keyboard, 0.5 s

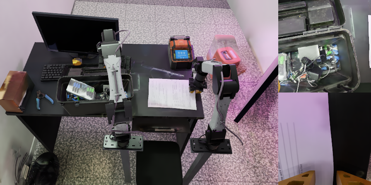R 340 1128 799, -3 100 3, 100 4 -6, 19. L -111 825 742, 2 88 48, 100 2 -6, 94. Camera 1143, 0 82 57, 100 0 0

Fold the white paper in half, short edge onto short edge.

R> s1 x19
